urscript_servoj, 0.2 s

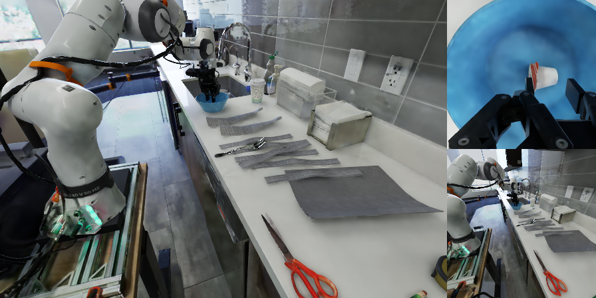R joints 49 48 6 -73 -7 123 21, 446 604 49, 1 0 -100, -58 81 0, 42. Camera 275 -537 475, 16 82 -55, 97 -22 -4
servoj([0.8591, 0.8462, 0.1067, -1.2821, -0.1215, 2.1389, 0.3617])
rq_move(134)

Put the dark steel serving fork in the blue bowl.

servoj([0.8352, 0.7113, 0.1199, -1.3541, -0.1048, 2.0612, 0.3464])
rq_move(133)
